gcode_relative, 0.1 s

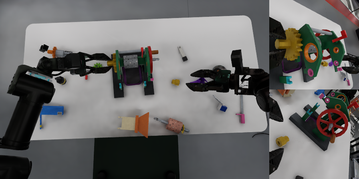R 453 -244 89, 19 81 -56, 71 -51 -49, 62. L 528 102 123, 19 -80 -56, -97 -6 -23, 22. Camera 284 -8 867, 17 1 -99, -3 -100 -1

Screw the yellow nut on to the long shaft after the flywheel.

T1 G91 G1 X-0.8 Y-3.5 Z-3.9 A-1.9 B-2.6 C2.4 S63.0
T2 G91 G1 X0.0 Y0.0 Z0.0 A0.0 B0.0 C0.0 S8.2
